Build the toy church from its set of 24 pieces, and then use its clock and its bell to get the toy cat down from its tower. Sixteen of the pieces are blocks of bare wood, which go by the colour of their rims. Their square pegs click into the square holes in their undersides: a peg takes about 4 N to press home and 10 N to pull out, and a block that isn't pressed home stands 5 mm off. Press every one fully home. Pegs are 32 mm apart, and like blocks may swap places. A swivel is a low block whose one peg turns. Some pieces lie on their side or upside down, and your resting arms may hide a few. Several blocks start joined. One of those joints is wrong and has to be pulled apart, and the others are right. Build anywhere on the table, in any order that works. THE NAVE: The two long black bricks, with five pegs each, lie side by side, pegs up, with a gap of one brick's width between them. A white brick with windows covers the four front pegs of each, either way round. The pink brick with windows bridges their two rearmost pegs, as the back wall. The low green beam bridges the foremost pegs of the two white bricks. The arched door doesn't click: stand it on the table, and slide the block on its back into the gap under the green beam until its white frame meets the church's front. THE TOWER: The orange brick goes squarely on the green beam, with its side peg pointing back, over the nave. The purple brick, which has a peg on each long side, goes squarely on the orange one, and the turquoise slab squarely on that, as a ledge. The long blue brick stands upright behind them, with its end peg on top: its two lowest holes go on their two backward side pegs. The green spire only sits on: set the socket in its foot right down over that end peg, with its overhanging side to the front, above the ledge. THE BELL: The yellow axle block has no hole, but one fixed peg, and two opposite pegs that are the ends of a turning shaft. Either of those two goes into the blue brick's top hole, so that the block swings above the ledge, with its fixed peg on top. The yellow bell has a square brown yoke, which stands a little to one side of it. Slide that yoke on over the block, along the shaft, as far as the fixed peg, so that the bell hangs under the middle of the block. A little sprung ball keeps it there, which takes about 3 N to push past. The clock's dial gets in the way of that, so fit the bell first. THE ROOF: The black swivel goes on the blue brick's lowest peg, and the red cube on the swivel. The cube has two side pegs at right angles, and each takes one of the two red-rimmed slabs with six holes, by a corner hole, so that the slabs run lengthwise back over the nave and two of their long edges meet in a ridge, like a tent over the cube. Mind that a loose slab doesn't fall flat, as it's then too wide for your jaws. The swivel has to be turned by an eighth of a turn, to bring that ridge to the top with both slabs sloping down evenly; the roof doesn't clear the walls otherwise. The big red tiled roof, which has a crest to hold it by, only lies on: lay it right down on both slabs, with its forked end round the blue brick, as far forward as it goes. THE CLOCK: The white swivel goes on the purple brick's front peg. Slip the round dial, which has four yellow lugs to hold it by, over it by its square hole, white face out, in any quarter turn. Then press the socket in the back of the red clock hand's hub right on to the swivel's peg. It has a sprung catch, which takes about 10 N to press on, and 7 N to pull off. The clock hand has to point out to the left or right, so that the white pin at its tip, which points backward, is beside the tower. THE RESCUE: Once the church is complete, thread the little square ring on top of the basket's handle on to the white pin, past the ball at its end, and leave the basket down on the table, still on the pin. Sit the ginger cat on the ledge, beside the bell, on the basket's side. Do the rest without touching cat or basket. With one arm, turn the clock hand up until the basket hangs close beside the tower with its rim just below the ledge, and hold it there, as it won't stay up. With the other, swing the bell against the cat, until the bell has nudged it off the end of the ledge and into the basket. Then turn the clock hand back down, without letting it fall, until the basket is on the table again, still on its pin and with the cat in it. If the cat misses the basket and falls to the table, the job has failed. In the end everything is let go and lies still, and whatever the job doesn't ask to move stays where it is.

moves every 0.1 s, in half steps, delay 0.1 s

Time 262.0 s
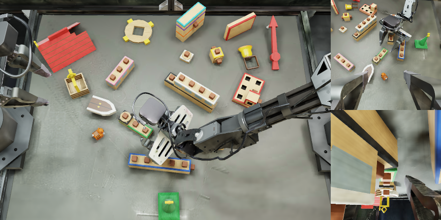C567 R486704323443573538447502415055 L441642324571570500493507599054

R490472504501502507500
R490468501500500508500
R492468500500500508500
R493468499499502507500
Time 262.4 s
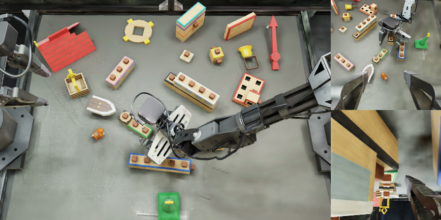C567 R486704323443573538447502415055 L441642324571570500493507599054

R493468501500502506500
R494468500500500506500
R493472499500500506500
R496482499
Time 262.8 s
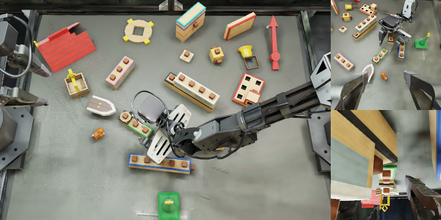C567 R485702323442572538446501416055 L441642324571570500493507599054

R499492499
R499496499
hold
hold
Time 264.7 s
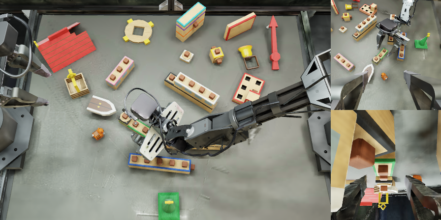C567 R480703325440570538447500415055 L441642324571570500493507599054

R497526508
R497524506
R498526510
R499528507
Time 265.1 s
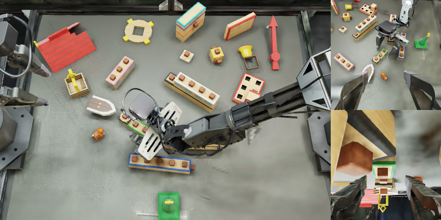C567 R479704326440570538447500415055 L441642324571570500493507599054

R499526507
R500522506
R501518501
R504518504
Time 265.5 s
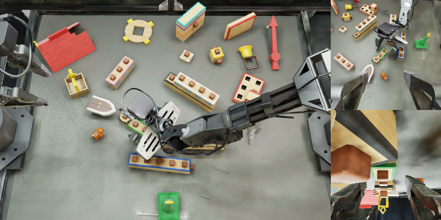C567 R478705327440570538447500415055 L441642324571570500493507599054

R506518503
R504516504
R504514501
R503506503
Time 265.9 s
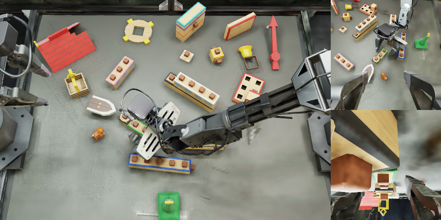C567 R478707327440571538447501415055 L441642324571570500493507599054

R501506501
R501504501
hold
hold
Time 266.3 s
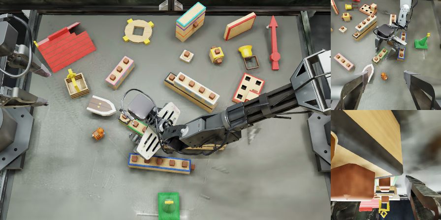C567 R479708327441571538446501416055 L441642324571570500493507599054

hold
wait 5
R500498500500500500460
R500500500500498500460
R501502499500500500460
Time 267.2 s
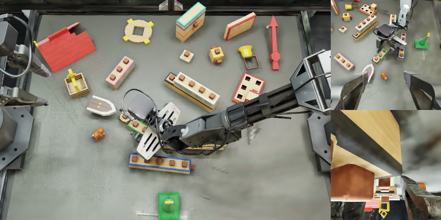C567 R479708327441571538446501416036 L441642324571570500493507599054

R500500500500500500470
R501500501500500500470
R501498499501498501470
hold
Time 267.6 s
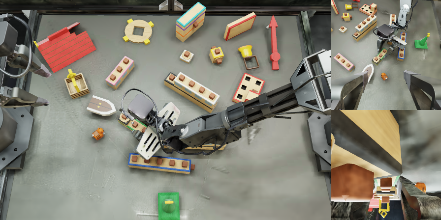C567 R478708327441571538446500416031 L441642324571570500493507599054

hold
hold
hold
hold
R499488499
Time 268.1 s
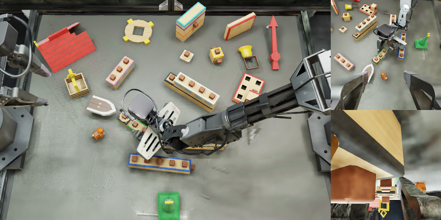C567 R478708327440571538447501415031 L441642324571570500493507599054

R494476500500500503490
R493472499
R489458500
R490456498499500504490
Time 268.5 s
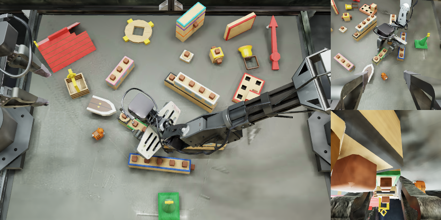C567 R479706327441571538447501415031 L441642324571570500493507599054

R487450498499502507490
R486456497499502507490
R486454500500500506490
R487452498
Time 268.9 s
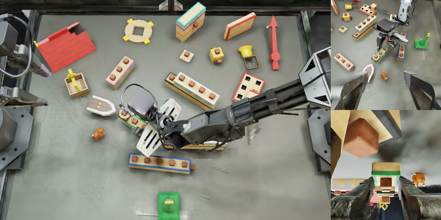C567 R479702327441571538446500416031 L441642324571570500493507599054

R487446498
R489446500
R487454498
R490456501
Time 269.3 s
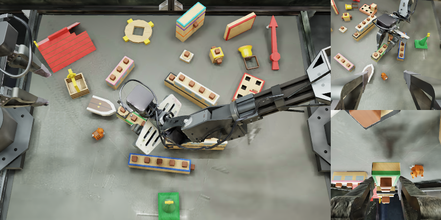C567 R479696327440571538447500415031 L441642324571570500493507599054

R493452504500498503490
R493448504
R496448507501500501490
R494454508
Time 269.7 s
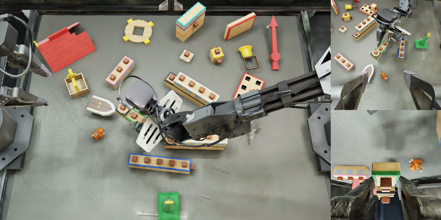C567 R479692327441571538448502415031 L441642324571570500493507599054

R498458516503498500490
R504464518504496496490
R508464526506496494490
R511468526506496494490
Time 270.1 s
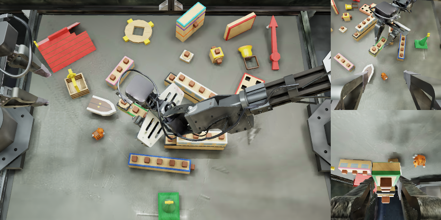C567 R481687330443572539450506414031 L441642324571570500493507599054

R511470523504494493490
R515474524504496493490
R511480520
R514482517503496494490
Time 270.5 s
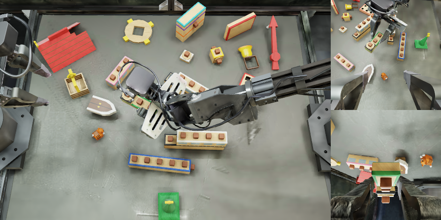C567 R484684334446574540453512413031 L441642324571570500493507599054

R515480516503492492490
R520478520502492490490
R522480523502494490490
R522480523504494490490
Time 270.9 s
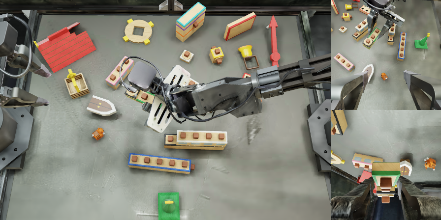C567 R487681337449577539458517411031 L441642324571570500493507599054

R520480520504494490490
R521480516503492492490
R524480516502490490490
R524480516502490490490
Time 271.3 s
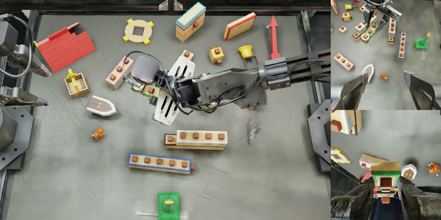C567 R491679340452579538464522409031 L441642324571570500493507599054

R524480516500490492490
R522480514499490490490
R515484510499492493490
R517486509499492493490
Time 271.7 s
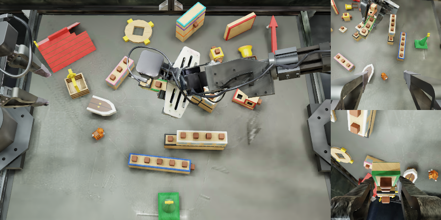C567 R496676343455582536472525407031 L441642324571570500493507599054

R520484509499488493490
R525482509500486492490
R525480512500486492490
R520480509499488493490
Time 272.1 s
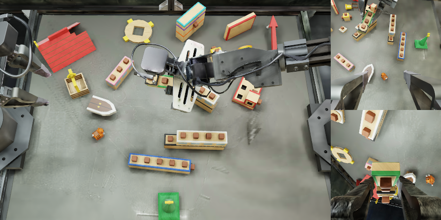C567 R500674344457584533481527406031 L441642324571570500493507599054

R523482506499488493490
R524484505497486491490
R525484503497482491490
R524482505497482491490
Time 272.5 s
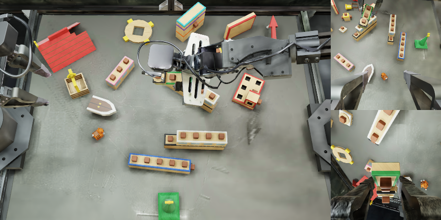C567 R505671345460587529493528404031 L441642324571570500493507599054

R517486503497490494490
R516486502496488496490
R520486497496482496490
R524482499496480496490
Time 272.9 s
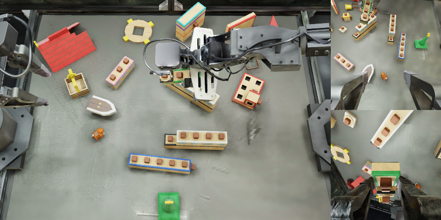C567 R509668345461589524504528404031 L441642324571570500493507599054

R521484499496482496490
R520484497496482496490
R521482493494478497490
R521482493494476497490
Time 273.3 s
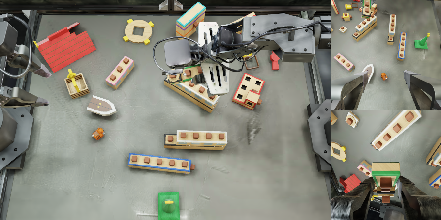C567 R514665345461591518517526405031 L441642324571570500493507599054

R517484495496482499490
R511490494494488500490 L506506511503500503500
R509494494494490500490 L511508520507502504500
R509494494497490500490 L518510530508500506500
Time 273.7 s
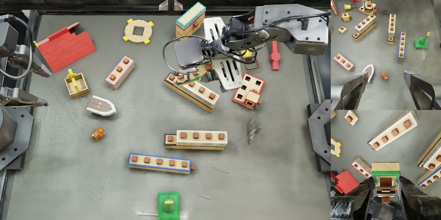C567 R517662344461591512529524407031 L442643324571571500494506600054

R507492496497490500490 L519510531510498504500
R506492494497488500490 L519506531510498504500
R507494496496488501490 L521506530510500504500
R504494496496490501490 L519506531511500503500
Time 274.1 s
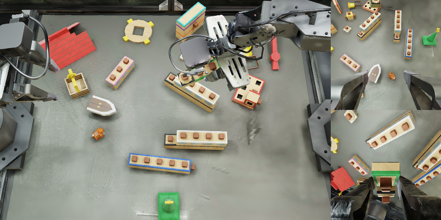C567 R519661344460591508536524410031 L445645329567574504495499600054

R504496496496492501490 L518502530510500502500
R503494494496490501490 L518504527508502503500
R503494494497490500490 L521504527507502507500
R504496493497490500490 L524504527506502509500
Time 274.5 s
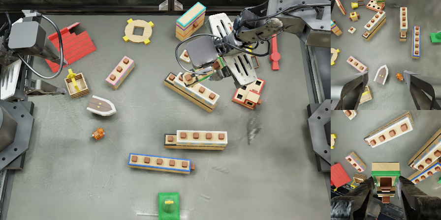C567 R521659343459591505541523412031 L448647333565576507497493600054

R504494493496490501490 L524506527507502507500
R504492493496490501490 L524506527507502507500
R504494493496488501490 L524504527507502507500
R504496493496488501490 L524504527507502507500
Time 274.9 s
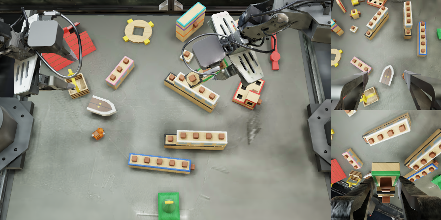C567 R523657342459591502547523415031 L452649337560579509499490599054

R503496494496492501490 L518500524506502506500
R501496493496492501490 L520502523503502506500
R503494492497490503490 L522504523503504509500
R503494492497488503490 L527504522503504509500
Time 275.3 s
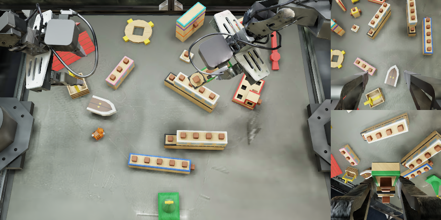C567 R524656341458591499553523418031 L455651340556582509503487599054

R503492492497488503490 L527506519501504510500
R503492492494488503490 L527504519503504509500
R504494490494488503490 L525504520501506510500
R501496493496490501490 L520500517501504507500
